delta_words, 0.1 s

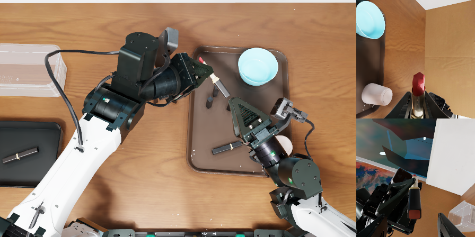R 120 624 254, -58 -29 76, -1 94 35, 45. L 62 599 317, 82 40 41, 44 -90 -1, 9. Camera 908, 0 94 34, 100 0 0

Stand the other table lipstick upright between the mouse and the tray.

R right 2 up 2 tipaway 15 cw 8 tipright 19 open 1 L left 28 down 6 away 5 tipaway 6 tipleft 6 close 6
